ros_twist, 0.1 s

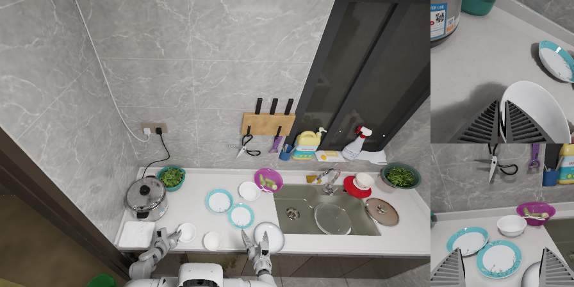R 338 -262 259, 91 1 -41, -2 -100 -9, 119. L 410 181 63, 69 -31 -65, -1 -91 42, 9. Camera -116 -33 1420, 70 -1 -71, 1 -100 2

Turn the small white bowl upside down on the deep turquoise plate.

right_twist: {linear: {x: 0.116, y: 0.079, z: -0.004}, angular: {x: 0.90, y: 0.05, z: 0.14}}
right_gripper: {position: 0.113}
left_twist: {linear: {x: 0.062, y: -0.067, z: 0.199}, angular: {x: -0.48, y: 0.18, z: 0.19}}
left_gripper: {position: 0.000}
